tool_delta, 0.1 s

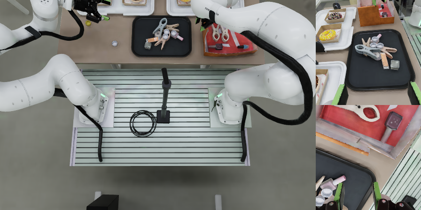R 207 947 629, -1 100 -7, 43 -6 -90, 46. L -239 893 668, 90 44 -2, -2 0 -100, 88. Camera 1108, -1 98 22, 100 1 0

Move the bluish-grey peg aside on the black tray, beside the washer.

R475475498501502489501
